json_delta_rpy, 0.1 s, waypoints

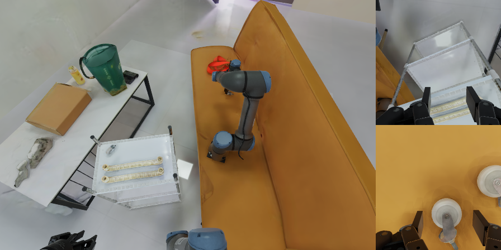R 67 -974 33, 0 0 -100, -32 -95 0, 62. L 360 314 505, 3 -34 -94, 100 7 0, 45. Camera 36 181 1231, 18 -49 -85, -94 -34 0

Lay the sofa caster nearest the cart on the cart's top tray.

{"right": {"position": {"x": 0.3, "y": 0.3, "z": -12.8}, "rotation": {"roll": -0.2, "pitch": 0.0, "yaw": 0.4}}, "left": {"rotation": {"roll": 0.1, "pitch": 0.1, "yaw": -0.1}}}
